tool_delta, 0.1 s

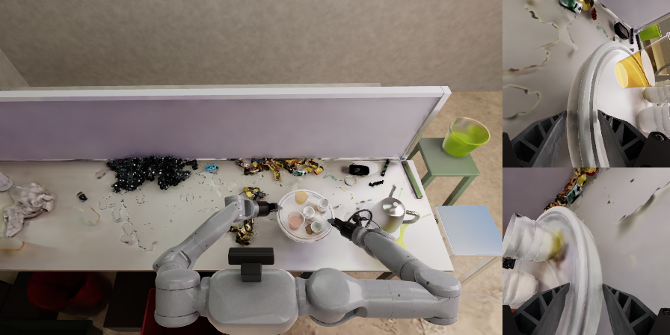R 326 1213 550, -47 62 62, 69 70 -18, 33. L 99 1211 611, 72 63 30, 69 -70 -18, 31. Camera 1333, -2 82 57, 100 2 0

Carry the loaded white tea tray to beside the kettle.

R503509493500500502467 L495513514499498501469
